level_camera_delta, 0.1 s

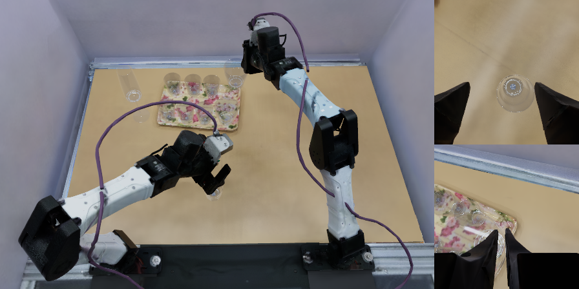R 86 782 758, -36 49 79, 93 15 33, 10. L -17 843 391, 63 66 41, 56 -2 -83, 83. Camera 972, -1 87 49, 100 1 0

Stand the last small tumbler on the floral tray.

R492486505503501502490 L499499489503489499501
